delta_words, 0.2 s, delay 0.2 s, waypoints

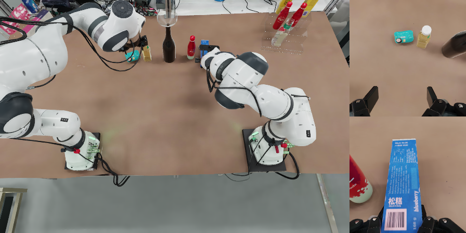R 196 1122 854, 4 77 63, 100 0 -5, 54. L -210 816 685, -9 95 31, 96 0 29, 80. Camera 1158, 0 93 37, 100 1 0

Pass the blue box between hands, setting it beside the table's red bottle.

R up 1 near 1 tipaway 0 open 22 L right 2 down 1 tipaway 0 close 1
